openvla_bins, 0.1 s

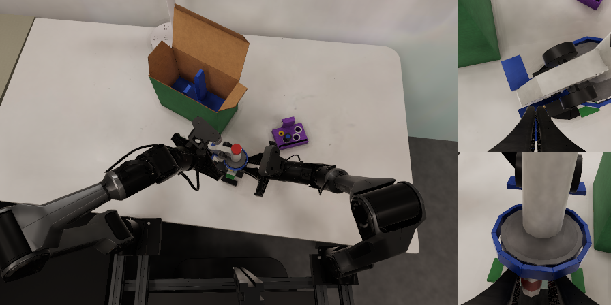R 41 36 825, -88 -12 46, 30 -89 33, 20. L -54 4 774, 36 -7 93, 73 64 -23, 0. Camera 878, 0 -34 -94

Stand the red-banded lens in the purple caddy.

128 127 129 128 127 127 51 128 128 128 128 128 128 0
